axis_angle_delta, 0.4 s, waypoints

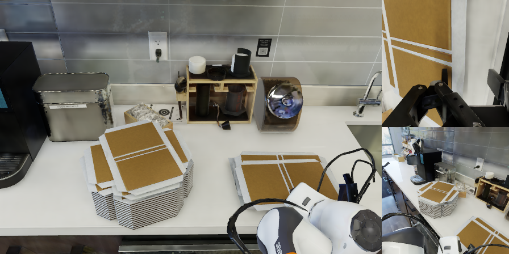R 457 -486 55, 68 8 -73, -73 -6 -68, 55. Camera -106 -212 777, 79 1 -62, 3 -100 2

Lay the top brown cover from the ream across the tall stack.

position: 1.6 -0.2 0.7; rotation: -0.24 -0.92 0.32 2.1
